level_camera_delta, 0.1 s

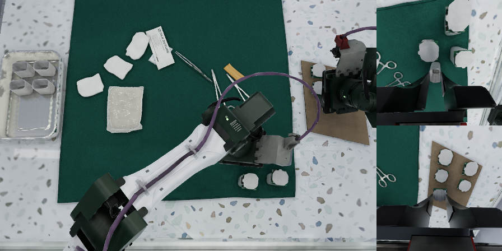R 339 785 259, -9 87 48, 99 1 17, 34. L 102 801 126, 38 92 -11, -18 -5 -98, 28. Camera 843, -2 97 24, 100 2 0

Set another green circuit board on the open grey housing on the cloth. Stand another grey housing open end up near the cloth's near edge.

R500500500500500500489 L506499505505499500487
